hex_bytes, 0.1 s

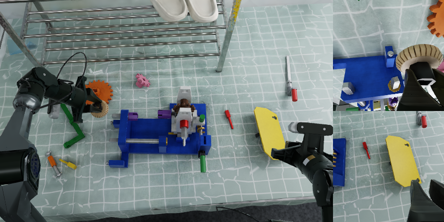R 321 693 228, 10 79 60, 99 -3 -12, 19. L -227 795 393, 49 86 11, 0 -13 99, 26. Camera 899, -1 90 43, 100 1 0

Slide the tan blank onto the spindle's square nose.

800800800800800800CEF72F80E78678E7F78B3BD8
